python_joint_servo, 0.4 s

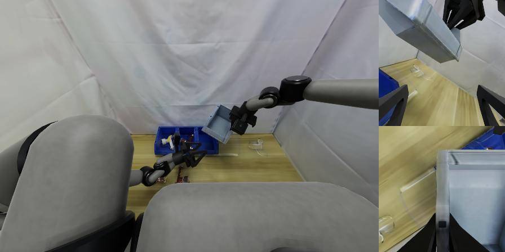R joints -69 70 -72 -118 -14 -21 -61, 410 -139 236, 3 22 -97, 51 83 21, 11. L joints -21 63 -76 -111 64 -35 -37, 348 3 175, 32 -93 15, -83 -20 51, 77. Torso joints 630. Base. Camera 66 58 617, 69 0 -72, -1 -100 -1
right.servo_j([-1.199, 1.216, -1.261, -2.053, -0.250, -0.362, -1.059])
right.gripper.move(0.011)
left.servo_j([-0.359, 1.096, -1.326, -1.943, 1.122, -0.616, -0.650])
left.gripper.move(0.077)
torso.move(0.630)
base.move(0.000, 0.000, 0.000)

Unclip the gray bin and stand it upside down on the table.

right.gripper.move(0.000)
left.servo_j([-0.276, 1.078, -1.344, -2.017, 1.303, -0.639, -0.622])
left.gripper.move(0.078)
